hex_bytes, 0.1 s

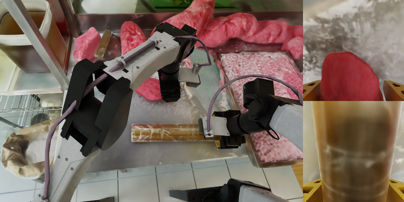R 250 533 167, -17 98 12, -5 -13 99, 58. L 94 519 321, 14 99 3, 7 2 -100, 64. Camera 561, 5 89 46, 100 -5 0

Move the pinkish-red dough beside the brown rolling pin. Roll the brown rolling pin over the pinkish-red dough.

7FF7FE807810802800D038037F5844804805810BDA
